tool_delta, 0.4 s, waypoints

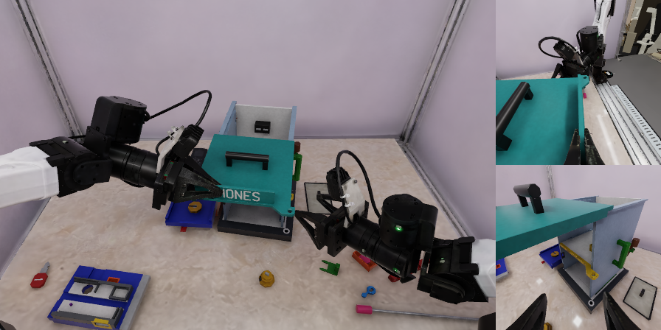R 124 460 415, -65 18 74, 75 2 66, 59. L -53 374 378, 96 26 -14, -15 2 -99, 5. Camera 664, 0 65 76, 100 0 0

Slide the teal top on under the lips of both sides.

R500501500500500500501 L500506502495501498495
